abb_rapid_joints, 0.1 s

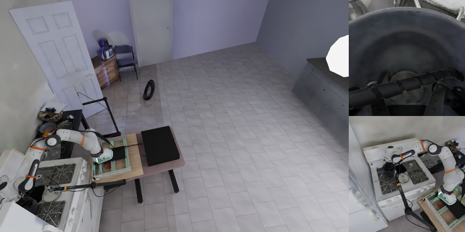R joints 0 56 52 -82 -35 124 -52, 573 474 48, -6 21 -98, 97 25 0, 69. Camera -526 1364 1767, -19 -69 -70, -96 26 0
MoveAbsJ [-0.4,55.6,51.6,-81.5,-34.9,124.1,-52.1], vmax, fine, tool0;
g_MoveTo 68.8;

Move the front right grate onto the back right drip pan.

MoveAbsJ [-0.9,54.7,51.6,-82.6,-34.9,124.3,-51.8], vmax, fine, tool0;
g_MoveTo 68.5;
